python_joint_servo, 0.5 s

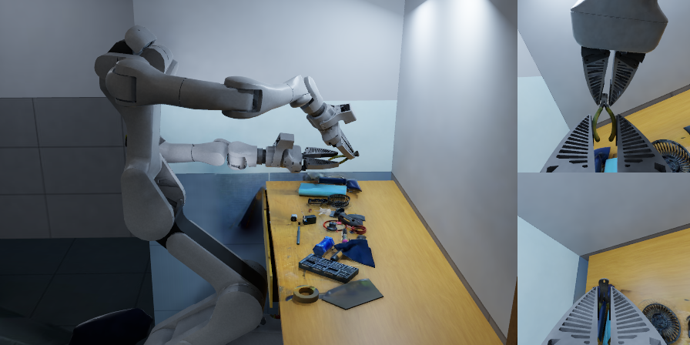R joints 0 -10 -94 -78 146 -9 -45, 639 230 166, 48 47 -74, 12 -87 -47, 18. L joints 110 4 8 -122 22 15 12, 586 237 140, 99 13 -5, 10 -91 -39, 42. Camera 539 -1766 817, -10 93 -34, 99 11 0
right.servo_j([0.008, -0.183, -1.648, -1.359, 2.544, -0.150, -0.792])
right.gripper.move(0.018)
left.servo_j([1.914, 0.076, 0.141, -2.132, 0.381, 0.265, 0.207])
left.gripper.move(0.042)

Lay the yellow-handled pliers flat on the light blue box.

right.servo_j([0.032, -0.249, -1.634, -1.466, 2.561, -0.144, -0.835])
right.gripper.move(0.033)
left.servo_j([1.914, 0.076, 0.143, -2.132, 0.382, 0.263, 0.207])
left.gripper.move(0.000)
